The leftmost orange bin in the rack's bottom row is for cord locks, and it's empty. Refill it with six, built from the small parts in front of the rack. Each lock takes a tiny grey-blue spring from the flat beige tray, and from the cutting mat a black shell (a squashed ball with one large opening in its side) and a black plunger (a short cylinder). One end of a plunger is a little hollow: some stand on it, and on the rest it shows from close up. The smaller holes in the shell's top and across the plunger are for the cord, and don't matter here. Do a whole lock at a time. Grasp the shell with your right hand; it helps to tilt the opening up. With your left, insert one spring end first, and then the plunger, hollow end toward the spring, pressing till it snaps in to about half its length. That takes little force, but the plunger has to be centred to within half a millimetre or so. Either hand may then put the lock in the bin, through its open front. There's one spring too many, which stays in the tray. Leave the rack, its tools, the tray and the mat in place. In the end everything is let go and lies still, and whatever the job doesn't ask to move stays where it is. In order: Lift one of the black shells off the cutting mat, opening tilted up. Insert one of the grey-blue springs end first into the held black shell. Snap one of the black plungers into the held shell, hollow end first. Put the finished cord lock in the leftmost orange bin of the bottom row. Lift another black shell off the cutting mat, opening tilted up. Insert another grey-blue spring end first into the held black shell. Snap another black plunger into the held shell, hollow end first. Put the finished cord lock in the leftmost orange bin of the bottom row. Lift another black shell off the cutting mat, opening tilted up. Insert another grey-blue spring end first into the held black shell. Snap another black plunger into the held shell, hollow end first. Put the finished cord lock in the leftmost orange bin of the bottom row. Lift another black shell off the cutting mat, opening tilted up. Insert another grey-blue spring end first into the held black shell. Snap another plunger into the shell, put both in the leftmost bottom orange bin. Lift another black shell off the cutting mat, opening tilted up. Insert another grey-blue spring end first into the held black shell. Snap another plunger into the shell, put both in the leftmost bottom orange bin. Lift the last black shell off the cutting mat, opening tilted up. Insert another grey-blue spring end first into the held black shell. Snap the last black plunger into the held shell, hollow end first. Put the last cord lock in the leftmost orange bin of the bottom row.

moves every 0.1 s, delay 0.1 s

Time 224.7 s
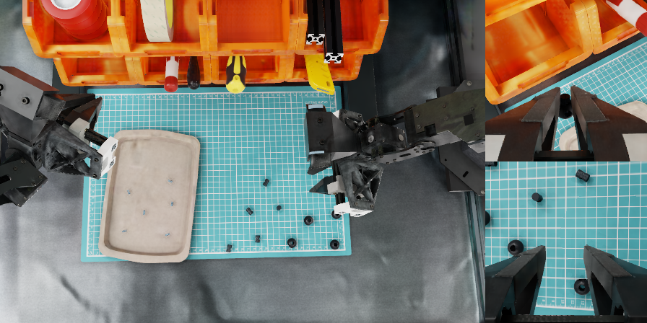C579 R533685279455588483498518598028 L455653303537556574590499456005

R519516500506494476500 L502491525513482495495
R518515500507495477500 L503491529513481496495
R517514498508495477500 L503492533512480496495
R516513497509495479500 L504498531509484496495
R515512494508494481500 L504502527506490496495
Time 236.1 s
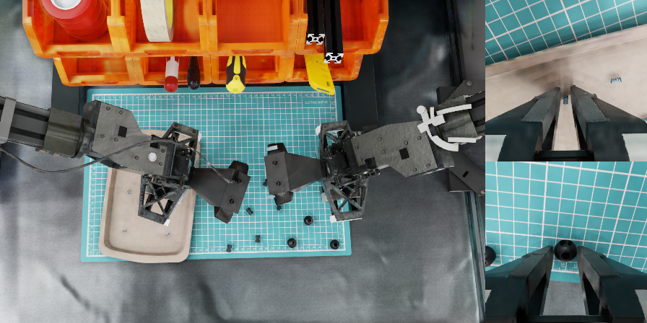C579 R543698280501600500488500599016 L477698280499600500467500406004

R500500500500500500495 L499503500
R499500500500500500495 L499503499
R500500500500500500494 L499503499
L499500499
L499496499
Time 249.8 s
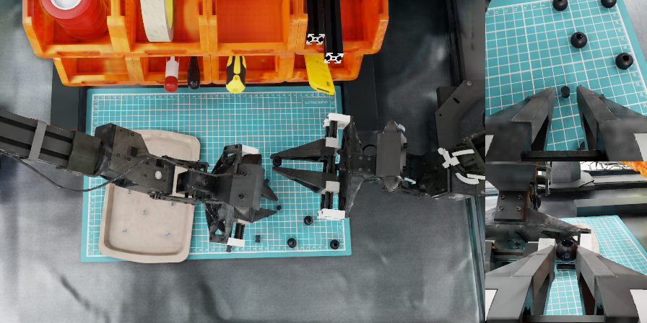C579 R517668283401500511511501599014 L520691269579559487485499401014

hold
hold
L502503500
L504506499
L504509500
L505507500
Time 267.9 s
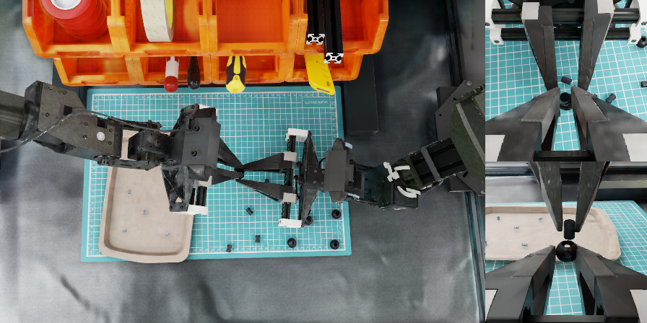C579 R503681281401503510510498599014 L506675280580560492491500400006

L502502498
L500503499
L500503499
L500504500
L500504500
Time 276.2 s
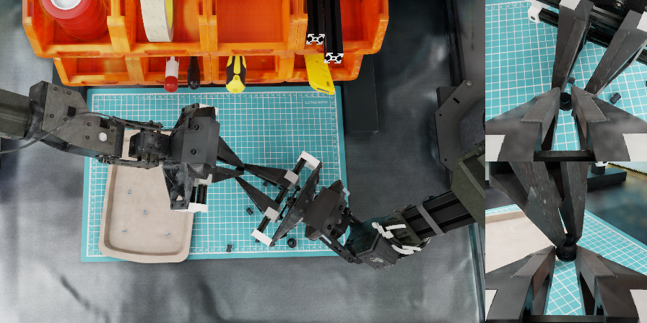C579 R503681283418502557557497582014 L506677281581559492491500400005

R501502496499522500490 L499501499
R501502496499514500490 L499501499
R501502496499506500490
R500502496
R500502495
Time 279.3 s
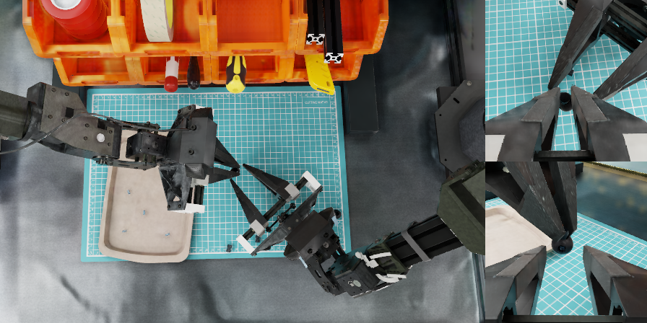C579 R505683281431505572572494570027 L503678281579561492491498400005

R510491480501486493500 L475486486494498508495
R512491480501484491500 L471486488490497512495
R508491483500488494500 L476488493493495510495
R506493487500487493500 L475489494495493512495
R505496490501485489500 L471488496497492514495
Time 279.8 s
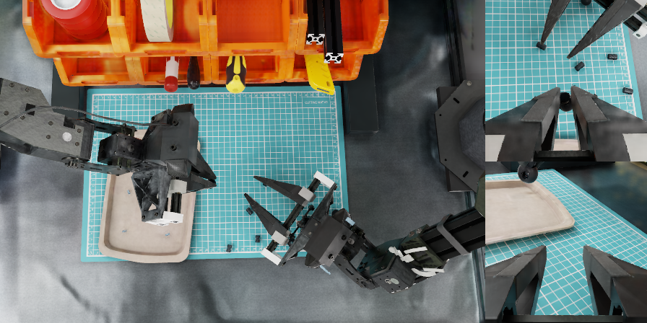C579 R509682276419513558555483581027 L494672276572569488498485401005

R505496492501483487500 L470484503499489514495
R505497493501482487500 L473482511500485513495
R506498495502482486500 L476483520503482510495
R506498496502483486500 L478484524505481508495
R506498495502482487500 L480484526507481506495
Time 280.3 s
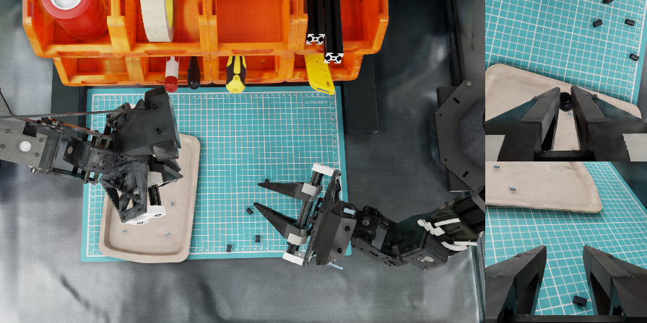C579 R512684273412530536527470592027 L482667279557582501525484404005

R506499495502482487500 L481484526508480504495
R506499494503482488500 L482485526509480502495
R507499495503482488500 L482486525510480501495
R507499494504481488500 L482487524511481499495
R507500495505481488500 L482487523512481498495
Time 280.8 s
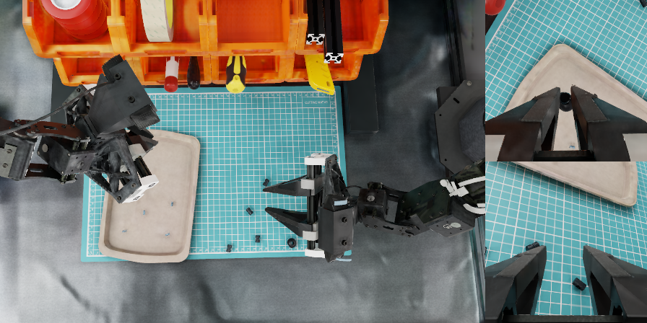C579 R515685271413548513493463593027 L473661290548583527555496417005

R507499495506481489500 L482487520513482496495
R507499495506481490500 L480489519514483496495
R507500495507481490500 L480489516516484494495
R507500495507481491500 L480490515517485493495
R507500495508482491500 L481490514518487491495
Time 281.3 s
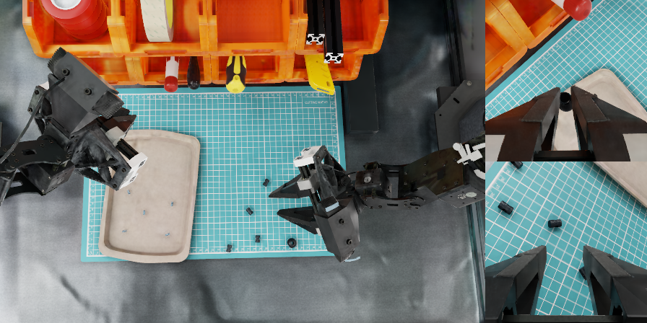C579 R519687269422563494460458581027 L466655298544572554576502436005

R506500495509481492500 L481490514519488490495
R505498495509482492500 L483491516519489490495
R502497495509482493500 L485492519519489490495
R500495493508482494500 L491495526518486492495
R500495493507482494500 L496497532517484494495
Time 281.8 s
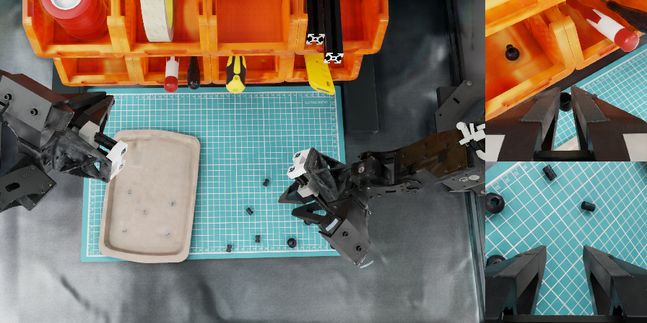C579 R524689268437576484431454557027 L460651303542549576588500452005

R500494493507482494500 L499502538516483496495
R501495494507482493500 L502506541514483496495
R500494495508482494500 L503513534510489498495
R499494495506483496500 L504516525506495500495
R497494496504487497500 L503514516503499501495
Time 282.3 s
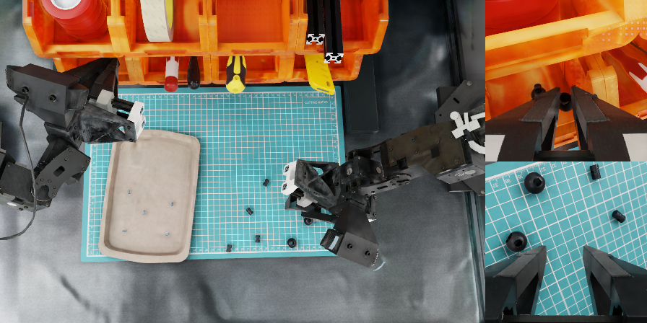C579 R527691266453585478413459527027 L461653317528534590596499471005

R497495495504487496500 L499509510503499502495
R499497495506484495500 L498505506503499502495
R501498495507482494500 L497502504503499502495
R501500495508481493500 L497501503503499501495
R501501496508481493500 L497501503503499501495
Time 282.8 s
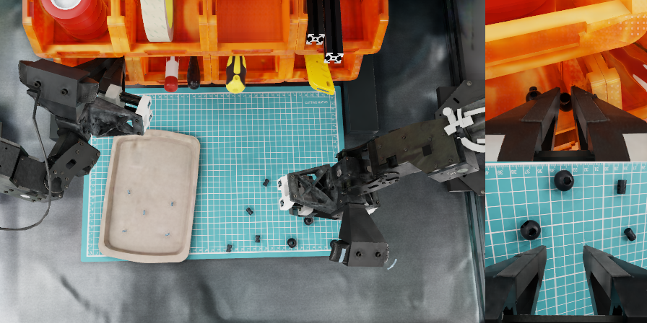C579 R529690265466591477406465500027 L462656319527533590596499471005

R501500495508481493500 L497501503503499501495
R501500495509481493500 L497501503
R502500494509481493500 L497501502
R502500492509480493500 L498500502
R503500491509480493500
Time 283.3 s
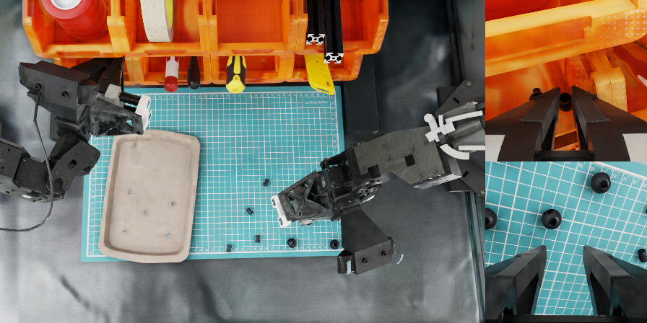C579 R531691266481597483407476471027 L461656320527532591596500472005

R503500491510480493500
R503500492510480493500
R502499492510480492500
R503500492510480492500
R501500492506487495500
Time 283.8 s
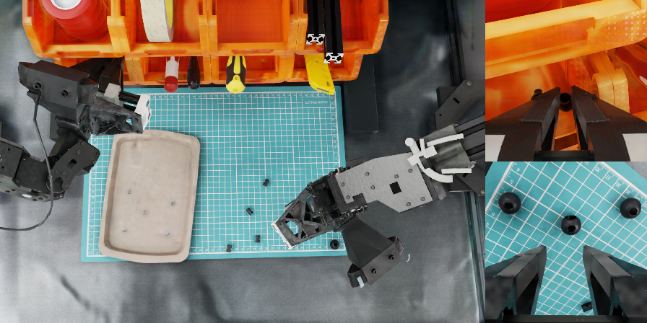C579 R533692265497600497420496440027 L461656320526531591596501472005

R499498492502494498500
R498497493
R498497493
R498498493
R498498493
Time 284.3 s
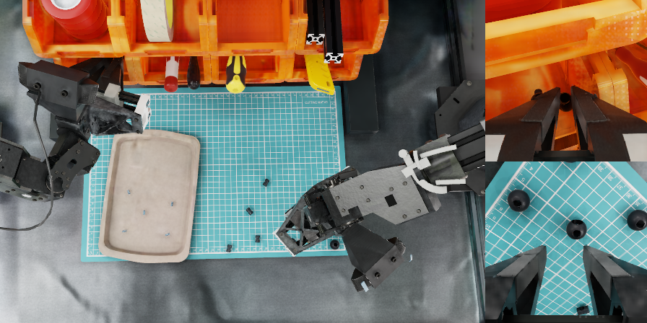C579 R534693265500600501424501435027 L461656320526531591596501472005

R499499494
R499499496
R499499498
hold
hold
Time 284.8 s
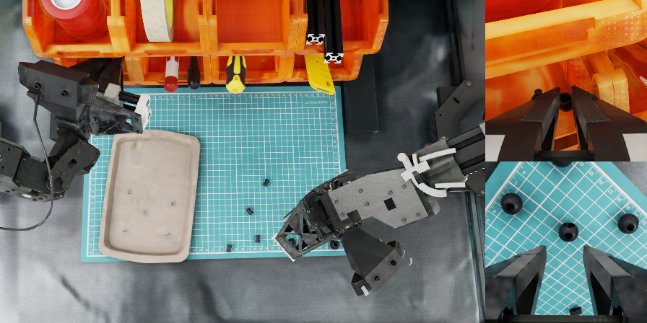C579 R533692264500600501425501434027 L461656320526531591596501472005

hold
hold
L500500500500500500514
L501500500500501500506
hold
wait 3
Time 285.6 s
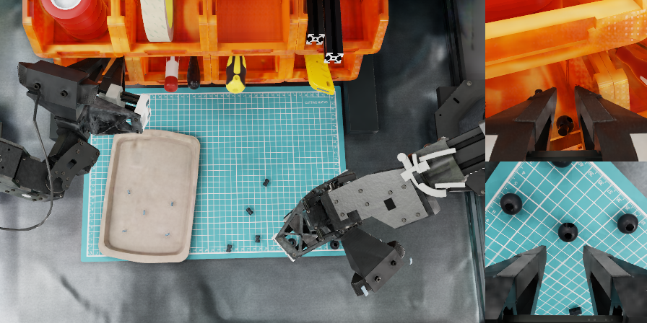C579 R533692264500600500425500434027 L461656320526531591596501472011

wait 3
L498492487498505498500
L495485474497510496500
L496486474497510496500
L496495468497512501500
L494502465497513506500
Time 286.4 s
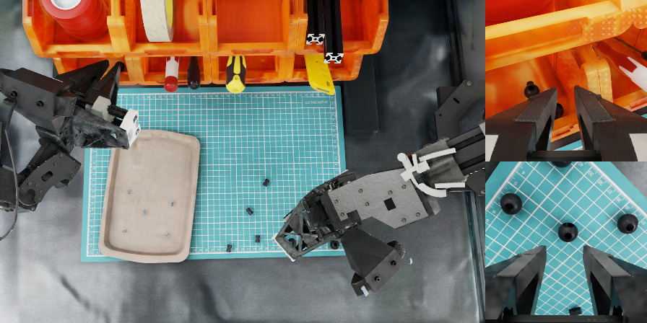C579 R533692264500600500425500434027 L460653314537533587593496463010

L495503464497513506500
L500509466495510511500
L502515469493507517500
L507518469491505520500
L510520469490504520500
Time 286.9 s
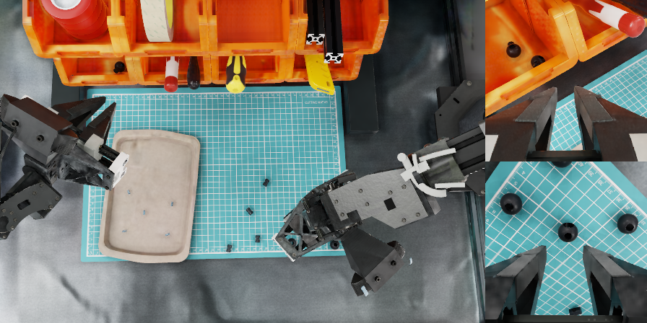C579 R533692264500600500425500434027 L460657301542546578585508449010

L511520471489504520500
L511521471488505519500
L511521472487505519500
L511521473487505518500
L511521473486506517500
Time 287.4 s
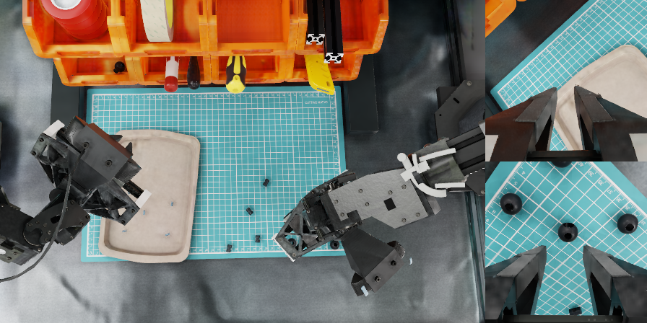C579 R533692264500600500425500434027 L463666289530569565575525439010

L511521473486506517500
L512521472485507516500
L512521471484508515500
L513520470483508514500
L513520470483509513500
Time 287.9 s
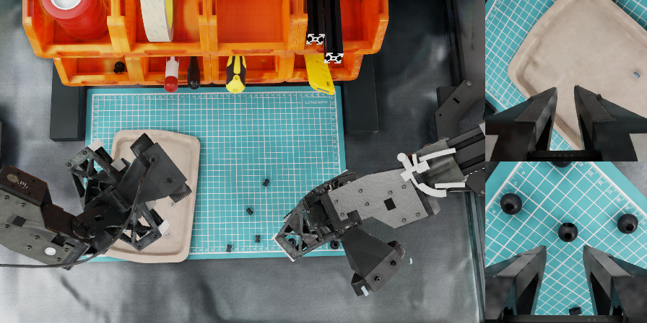C579 R533692264500600500425500434027 L467676279516587546559529424010

L513520469482509511500
L514520468482510510500
L513518469482509509505
L512515473484508507505
L510512476486507505500
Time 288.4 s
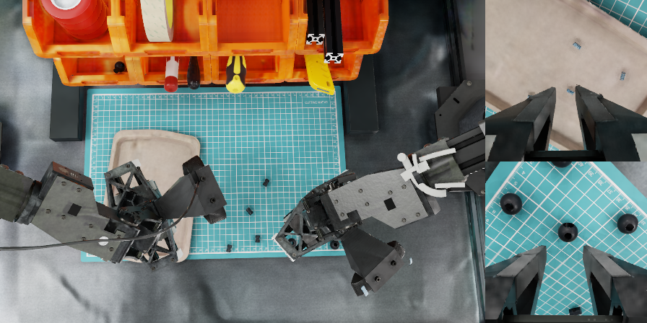C579 R533692264500600500425500434027 L472686267503597522540519410013

L508505484491503502500
L507504486492502501500
L508503485492503500500
L508503486493503500500
L508502487493503500500
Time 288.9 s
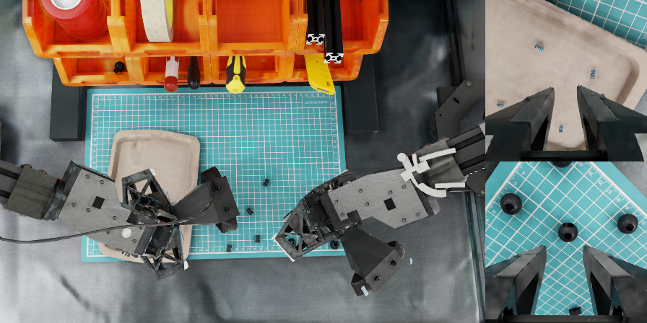C579 R533692264500600500425500434027 L473691262499599510533510406015

L507501488494503500500
L507501488494502500500
L507501488494502500500
L507500489494502500500
L506498491495501500500
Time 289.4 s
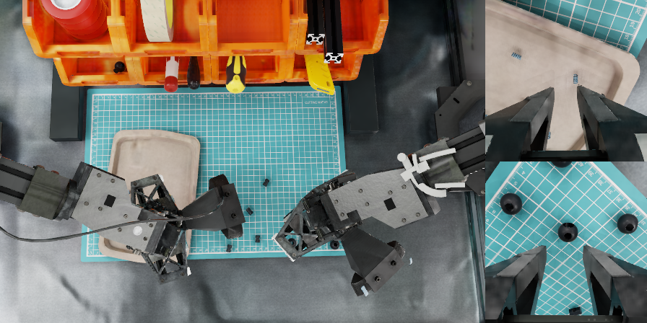C579 R533692264500600500425500434027 L475693259497600504529504404015

L505497493497500499500
L504496494
L504495494
L504495494
L504495494
L503496494
L502497495
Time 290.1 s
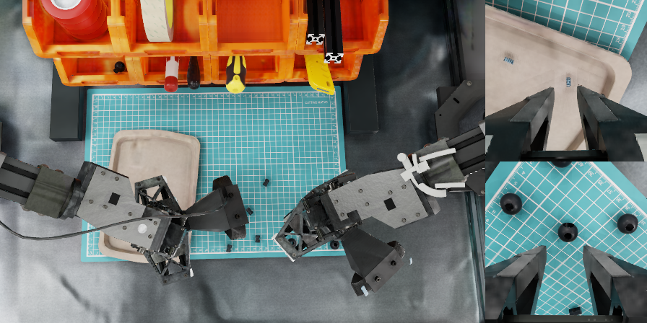C579 R533692264500600500425500434027 L476693258497600501529502404015

L500498496
L501498498
hold
hold
hold
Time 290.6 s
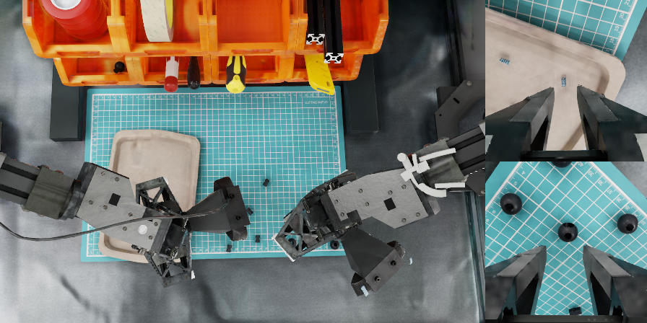C579 R533692264500600500425500434027 L476693258498600501529501404015

hold
R500505500500502500500 L500503501500499500500
R501509499500504500500 L500506501
R502512499500506500500 L500508502500498500500
R504512499501505499500 L498510502500497501500
R505511500501503499500 L497510503500497501500
R505510501 L496511503
R505511502 L496512503
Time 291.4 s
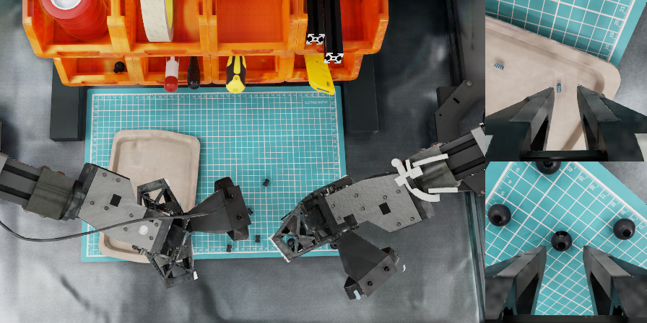C579 R532695263499600500422499438027 L477694257500600500530500405015

R504512502 L495513504501499503500
R504509502 L494511503501499503500
R505506502 L495509504
R505505502 L496507503
R505504503 L496507504
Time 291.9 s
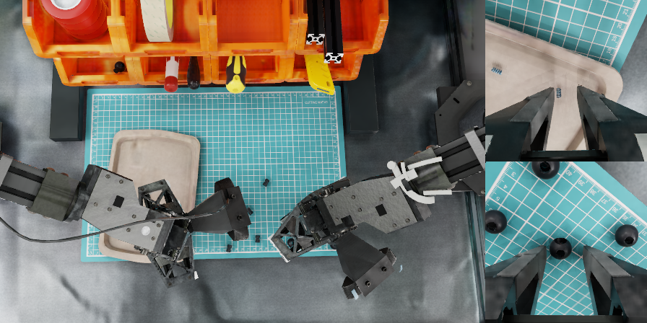C579 R532697262499600500421499438027 L477695257499600500530500405015

R505504503 L496507504
R505503502 L496506504
R503503502 L496505503
R502502501 L498503502
L499502502
hold
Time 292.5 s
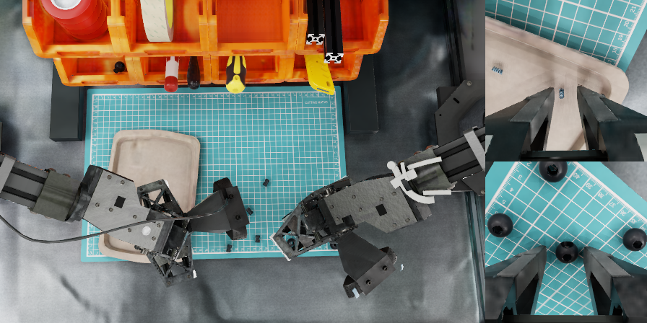C579 R533698263500600501421500438027 L476697257498600500531501405015

hold
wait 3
L500501501
L499504501
L499505501
L500505500
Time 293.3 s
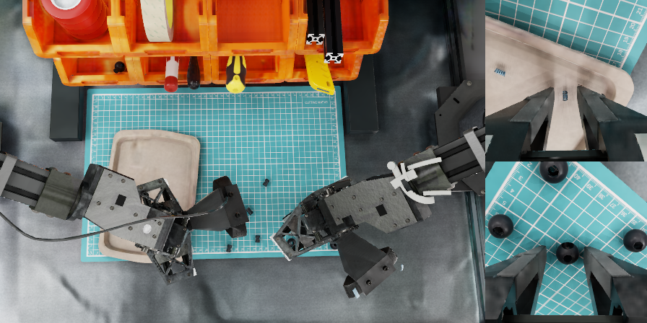C579 R533699263500600501421500438027 L476698258498600500531501405015

L500503500
L500503500
R500500500500501500480 L501503499500500500485
R500500500500501500480 L500503500500500500485
R500500500500500500490 L500503501500500500494
